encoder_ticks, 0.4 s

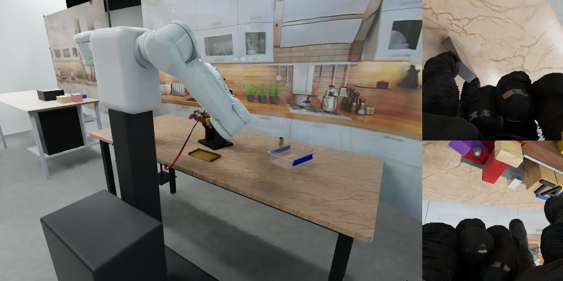R joints -68 -56 49 -123 -70 41 61, 461 -74 243, 15 50 -85, -96 29 0, 33, tips -11 -127 194, -13 -173 193, 6 -121 124, 17 -127 123, 27 -118 106. L joints -13 -56 83 -111 -115 37 62, 294 425 47, -1 3 -100, 30 95 2, 24, tips -4 119 196, -11 157 199, 3 115 136, 20 117 137, 34 114 113. Camera -528 -766 485, 75 57 -34, 60 -80 0
1279,1407,2603,645,1249,2520,2737,33,-11,-127,194,-13,-173,193,6,-121,124,17,-127,123,27,-118,106,1895,1409,2996,787,738,2463,2750,24,-4,119,196,-11,157,199,3,115,136,20,117,137,34,114,113

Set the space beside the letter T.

1279,1407,2603,645,1249,2520,2737,36,-11,-127,194,-13,-172,193,6,-121,123,17,-127,123,27,-118,106,1872,1412,3004,771,737,2469,2750,0,-3,119,195,-11,156,199,3,115,136,20,117,137,33,114,113
